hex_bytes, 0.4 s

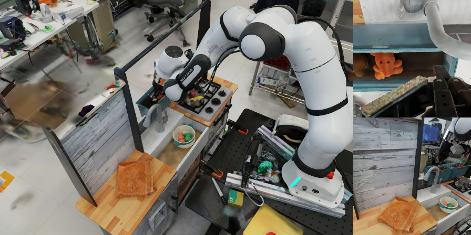R -109 934 938, -28 94 20, -55 1 -83, 2. Camera 1267, 0 75 66, 100 0 0

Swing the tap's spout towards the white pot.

8138B481D7F77F7801FA7
